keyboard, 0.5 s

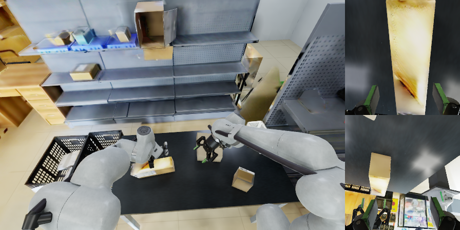R 131 885 496, -56 80 -20, 44 8 -90, 87. L -170 955 510, -2 100 6, 17 7 -98, 88. Camera 1103, -3 72 69, 100 4 0

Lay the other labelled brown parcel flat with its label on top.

R> d56 r5 s16 k4 e9 l7 L> d1 f7 s2 x1
